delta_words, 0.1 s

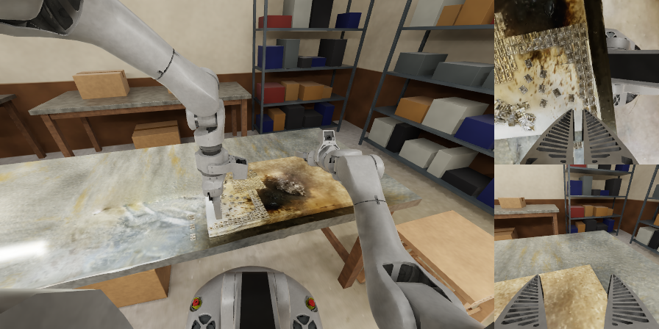R 275 436 753, 2 42 91, 100 -2 -2, 119. L -93 492 458, 0 100 1, 12 1 -99, 15. Base. Camera 547, 0 55 84, 100 0 0

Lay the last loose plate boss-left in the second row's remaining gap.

R right 0 L right 6 down 2 away 6 cw 1 open 2 B500500500
